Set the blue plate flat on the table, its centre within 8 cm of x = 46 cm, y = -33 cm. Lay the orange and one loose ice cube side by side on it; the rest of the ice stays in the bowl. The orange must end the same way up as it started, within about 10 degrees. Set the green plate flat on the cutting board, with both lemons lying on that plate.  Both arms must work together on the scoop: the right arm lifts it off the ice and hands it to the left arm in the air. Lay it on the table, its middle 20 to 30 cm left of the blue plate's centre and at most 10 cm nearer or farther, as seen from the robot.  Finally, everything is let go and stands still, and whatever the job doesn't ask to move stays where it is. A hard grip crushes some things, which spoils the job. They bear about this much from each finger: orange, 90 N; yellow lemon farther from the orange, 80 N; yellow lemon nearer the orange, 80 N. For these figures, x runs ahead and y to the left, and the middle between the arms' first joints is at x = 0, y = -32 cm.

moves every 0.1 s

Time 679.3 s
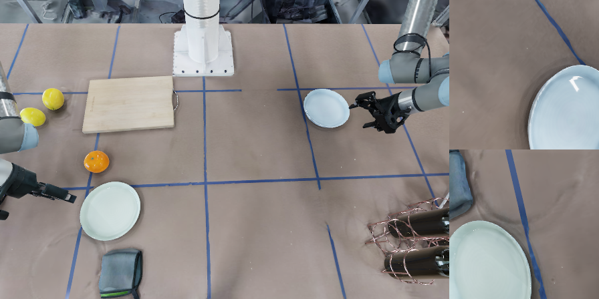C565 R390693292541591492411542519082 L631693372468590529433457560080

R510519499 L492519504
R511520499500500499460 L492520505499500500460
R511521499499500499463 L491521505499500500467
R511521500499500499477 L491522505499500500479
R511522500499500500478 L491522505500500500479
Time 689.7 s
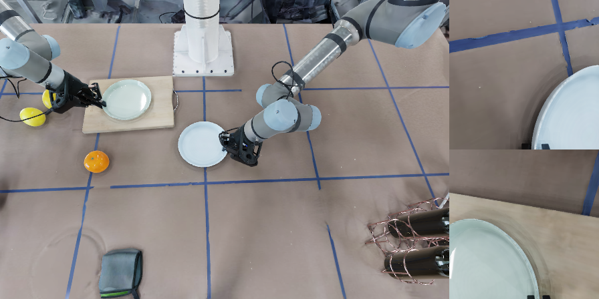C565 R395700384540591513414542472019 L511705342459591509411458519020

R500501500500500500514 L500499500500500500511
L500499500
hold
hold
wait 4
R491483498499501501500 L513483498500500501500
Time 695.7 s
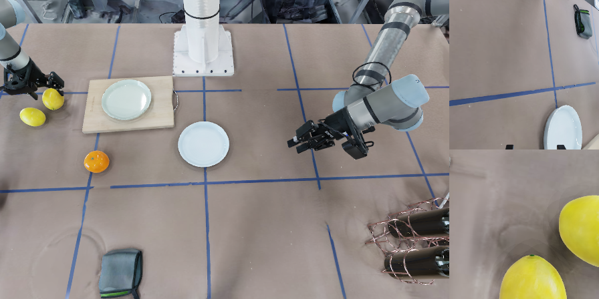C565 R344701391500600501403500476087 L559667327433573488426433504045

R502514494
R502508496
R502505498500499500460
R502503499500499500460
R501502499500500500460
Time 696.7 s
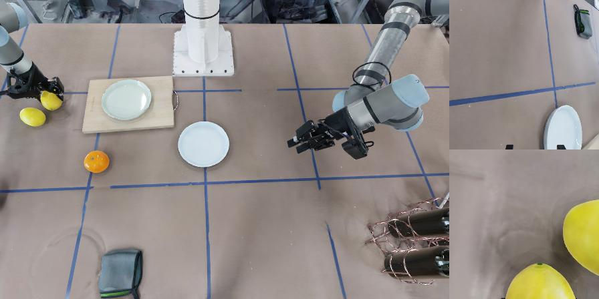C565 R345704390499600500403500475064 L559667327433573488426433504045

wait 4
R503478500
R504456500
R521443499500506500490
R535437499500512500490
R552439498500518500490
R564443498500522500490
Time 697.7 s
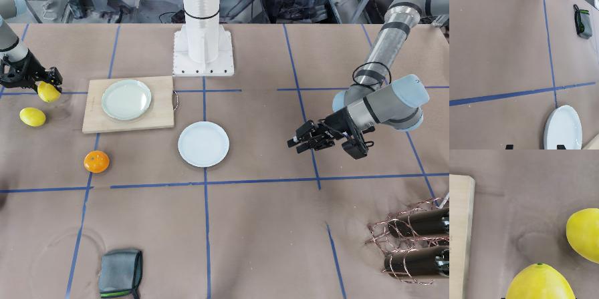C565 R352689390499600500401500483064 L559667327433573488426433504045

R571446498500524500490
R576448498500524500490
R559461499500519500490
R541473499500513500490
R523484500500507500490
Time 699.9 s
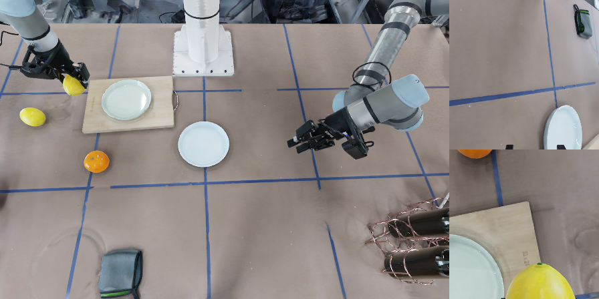C565 R383679388500600501400500510064 L559667327433573488426433504045

R623545494500509500490
R600534497500508500490
R602528503500508500490
R594520506500507500490
R579515507500506500490
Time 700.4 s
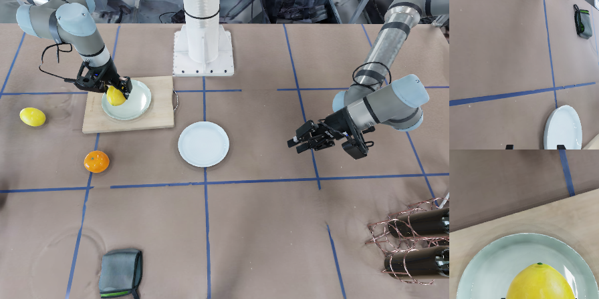C565 R415690387500600500402500518064 L559667327433573488426433504045

R557509506500504500490
R535505505
R518503503
R508502502
R503501501
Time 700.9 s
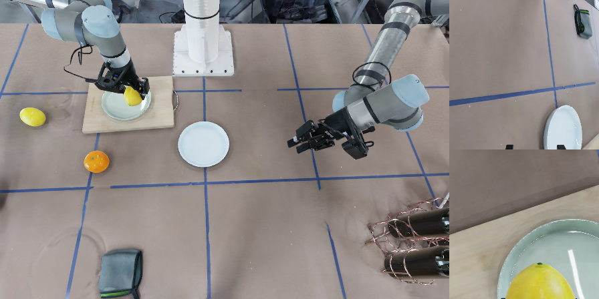C565 R426691388501600500402500521064 L559667327433573488426433504045

hold
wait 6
R499507500
R498512500
R498518500499500501490
R499521500
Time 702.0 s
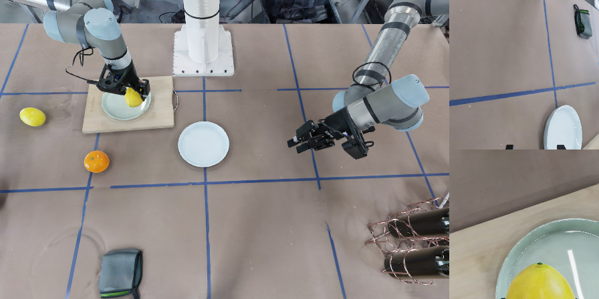C565 R426694388500600500402500521064 L559667327433573488426433504045

R499519500
R500514500
R501508500
R501504500500500499514
R501502500500500499511
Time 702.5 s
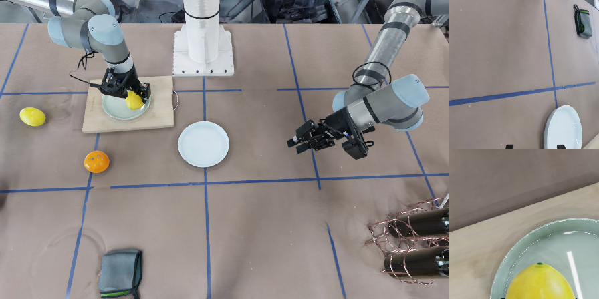C565 R426698388499600500402499521064 L559667327433573488426433504045

R501500500500500499511
R500500500500500500511
R500500500500500500511
hold
hold
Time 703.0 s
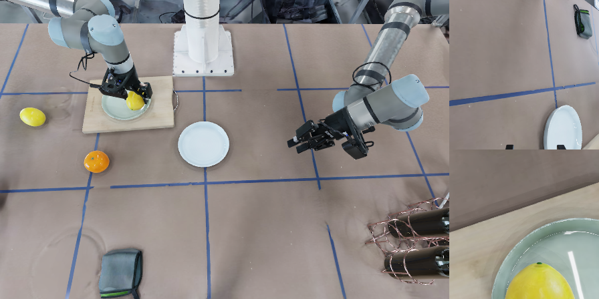C565 R426698388500600500402500521075 L559667327433573488426433504045

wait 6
R498479499
R497459499
R488451497500506500500
R480451495500513500500
R470457493500519500508
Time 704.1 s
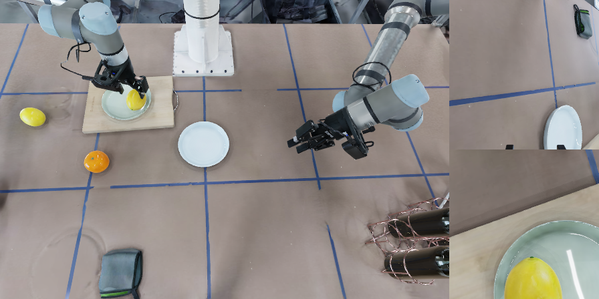C565 R424688388500600500403500525075 L559667327433573488426433504045

R464463492500524500508
R459467491500527500512
R457469490500528500512
R466477492500522500507
R477485495500515500500
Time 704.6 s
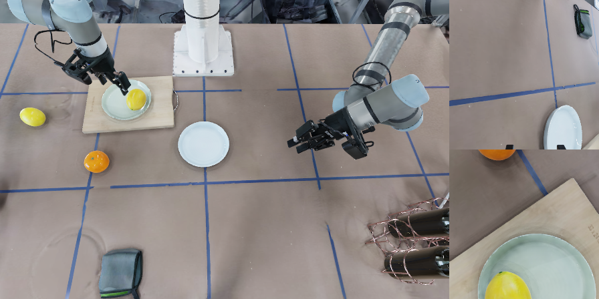C565 R413678385499600500413500549087 L559667327433573488426433504045

R486491497500508500500
R493496498500504500500
R497498499
R498499499
hold
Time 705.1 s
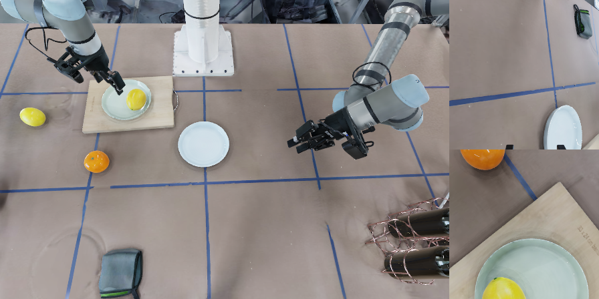C565 R410677385499600500415500553087 L559667327433573488426433504045

hold
R492502496500504500500
R475508486500512501500
R447516472500525501500
R414524460500539501500
R382528453500552501500
R399522463499543501500
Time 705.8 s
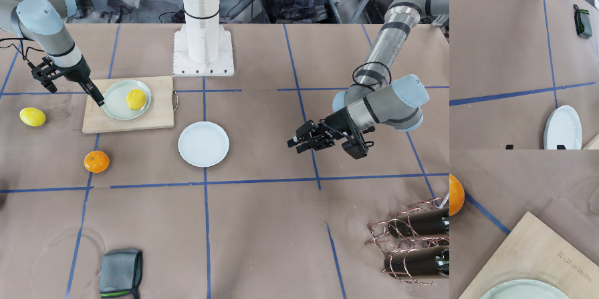C565 R393682376499600500434499575087 L559667327433573488426433504045

R381520467499549500500
R371516475499552500500
R395512482500542499500
R390509489500543499500
R398506497500540499500
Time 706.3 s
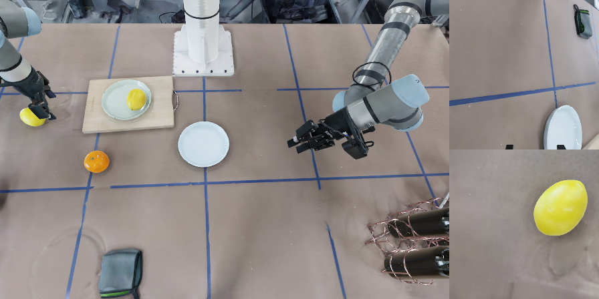C565 R359686368499600500476500597087 L559667327433573488426433504045

R414504501500533499500
R438502503500524499500
R461501503500515499500
R479501502500508499500
R489501501500504500500
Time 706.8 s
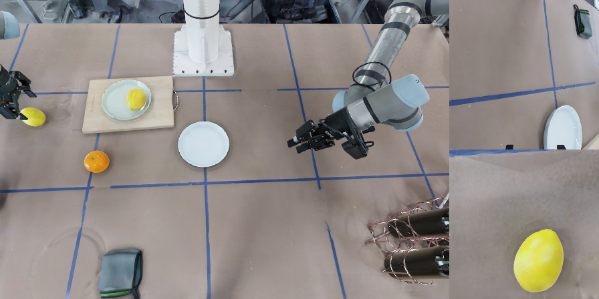C565 R342687369500600500500500600087 L559667327433573488426433504045

R494501500
R497501500
R498501500
R498501500
R498500500
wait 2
R496506501500502500500
R494511502500503500500
R492517502500504500500
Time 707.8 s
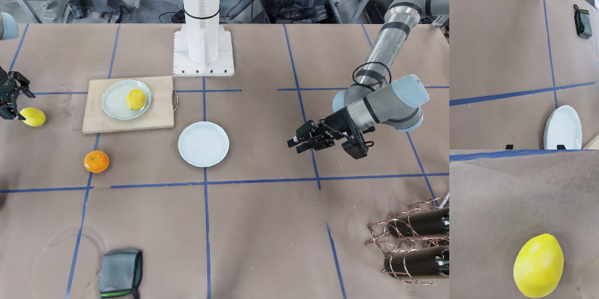C565 R340688369500600500502500600087 L559667327433573488426433504045

R492520503500505500500
R491522503500505500500
R491523503500506500500
R493519503500505500500
R494519502500505500500
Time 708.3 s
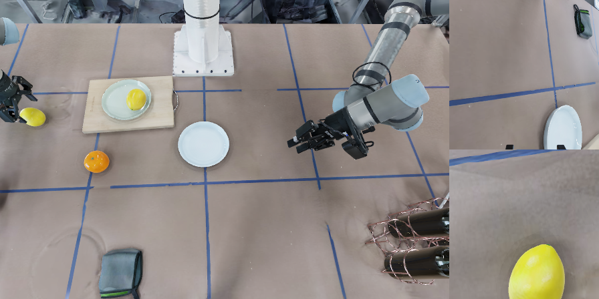C565 R337694370500600500508500600087 L559667327433573488426433504045

R494519502500505500500
R493521502500505500500
R492522503500505500500
R492523503500505500500
R492523503500505500500
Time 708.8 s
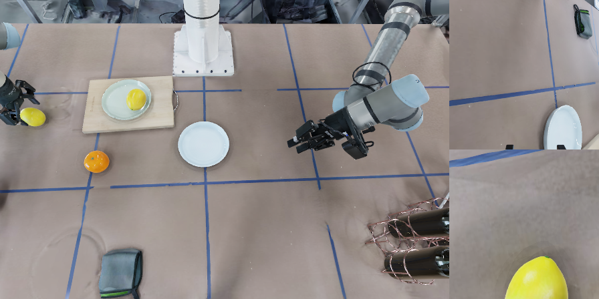C565 R335700370499600500513500599087 L559667327433573488426433504045

R494519502500504500500
R496513501500503500500
R498508501
R500504500500501499460
R501502500500500499460
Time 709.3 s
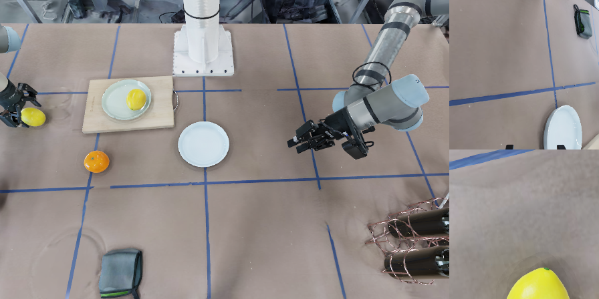C565 R333704371499600500516500599087 L559667327433573488426433504045

R501502500500500499460
hold
R501501500500500500460
R501500500500500500460
R501500500500500500460
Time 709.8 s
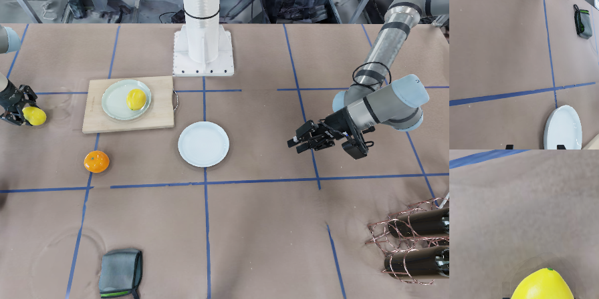C565 R333704371500600500516500599061 L559667327433573488426433504045

R501500500500500500460
R501500500500500500460
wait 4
R510484502500495500490
R519469505500490500490
R533460510500482500490
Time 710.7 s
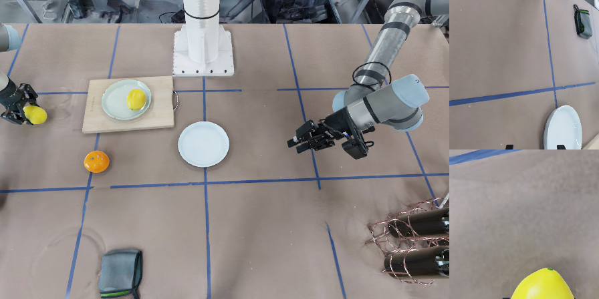C565 R336701371500600500513500599061 L559667327433573488426433504045

R542456514500476500490
R550456517500471500490
R555458519500468500490
R558458519500467500490
R559459520500466500490
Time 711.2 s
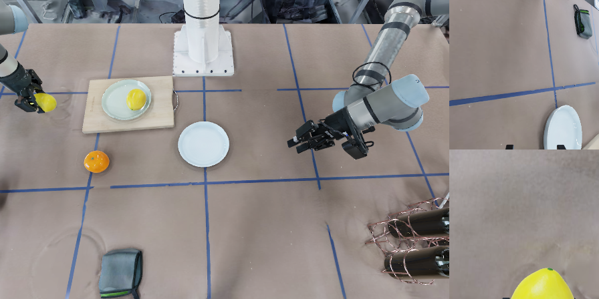C565 R351688376500600500484500599061 L559667327433573488426433504045

R545469515500474500490
R530479511500482500490
R516488506500490500490
R508494503500495500490
R503497501
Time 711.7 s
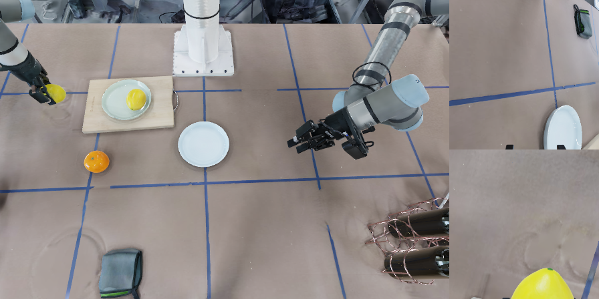C565 R360682379500600500466500594061 L559667327433573488426433504045

R501498501
R501499500
hold
R503501500500497500490
R513504501500491500490
R527508503500482501490
R543513505500471501490
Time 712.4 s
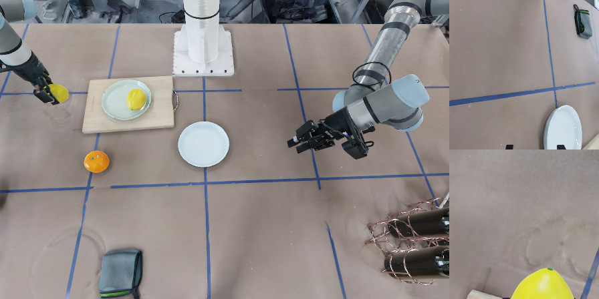C565 R363682379500600500459500591061 L559667327433573488426433504045

R559517510500461501490
R573519515500452501490
R582520521500447500490
R587519526500444500490
R586517530500445499490
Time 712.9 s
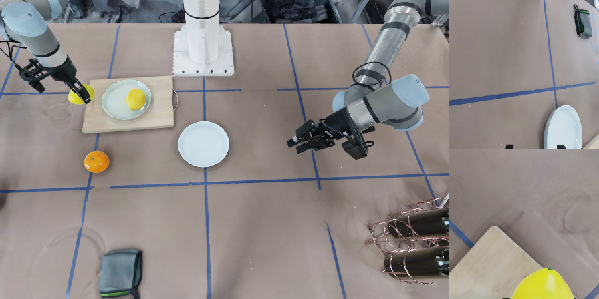C565 R384688384499600500421499562061 L559667327433573488426433504045

R579514532500449499490
R568511530500457499490
R551507524500467499490
R534504517500478500490
R520502510500487500490
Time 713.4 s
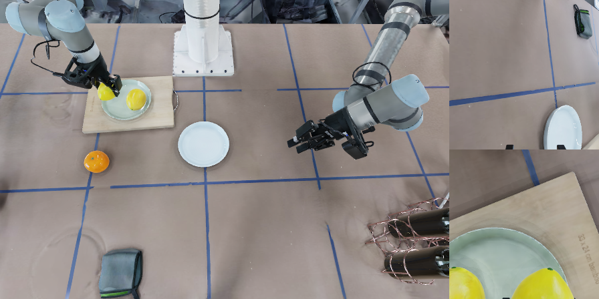C565 R403691392500600500403500525061 L559667327433573488426433504045

R510501505500493500490
R505500502500497500490
R502500501
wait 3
R500506500
R500512500
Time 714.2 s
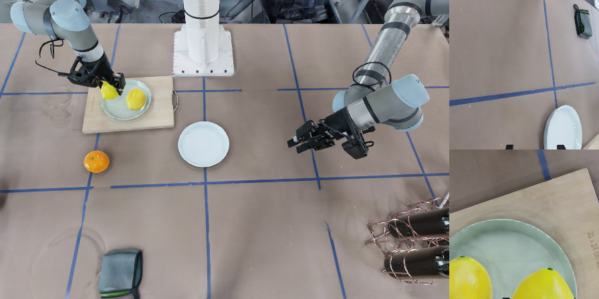C565 R405692393500600500402500521061 L559667327433573488426433504045

R500518500
R500522499
R500519499
R500514499
R500509500
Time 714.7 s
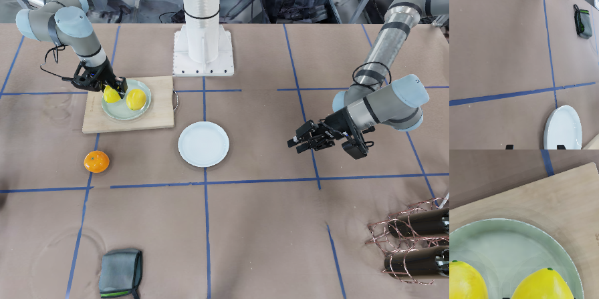C565 R405697393500600500402500521061 L559667327433573488426433504045

R500505500501500500514
R500503500501500500511
R500502500501500500511
R499501499500500500511
R499501499500500500511
